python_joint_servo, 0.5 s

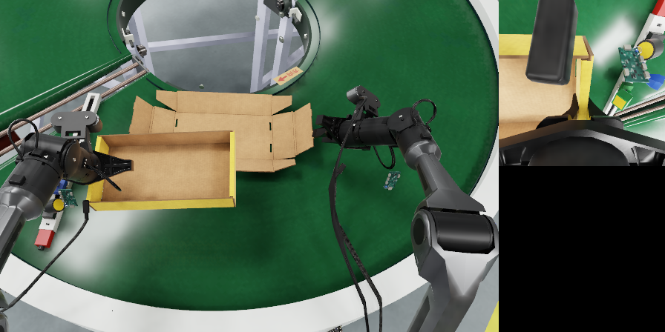R joints -7 120 -89 50 51 -24, 496 -218 88, 41 54 -73, 3 80 60, 30. L joints -10 93 -72 4 53 -13, 374 256 138, 37 1 -93, -4 100 -1, 8. Camera -2 2 850, 48 -6 -88, -2 -100 5
right.servo_j([-0.124, 2.097, -1.555, 0.874, 0.886, -0.418])
right.gripper.move(0.030)
left.servo_j([-0.173, 1.624, -1.257, 0.075, 0.932, -0.228])
left.gripper.move(0.008)

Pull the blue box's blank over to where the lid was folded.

right.servo_j([-0.066, 2.166, -1.597, 0.911, 0.807, -0.424])
right.gripper.move(0.022)
left.servo_j([-0.173, 1.642, -1.252, 0.066, 0.958, -0.230])
left.gripper.move(0.000)
